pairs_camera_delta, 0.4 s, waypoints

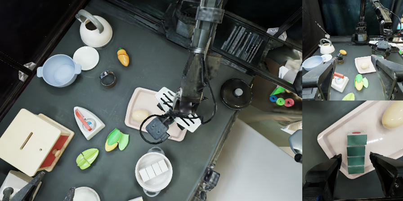R 72 53 652, -10 32 94, -69 -70 17, 53. L -202 178 408, 40 -89 23, 92 39 -10, 68. Camera 698, 0 -23 -97

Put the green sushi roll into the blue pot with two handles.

R: position x=+5 y=+3 z=+20 rotation rx=+0.5 ry=+0.1 rz=-0.2 grip=-6 | L: position x=+0 y=+0 z=+0
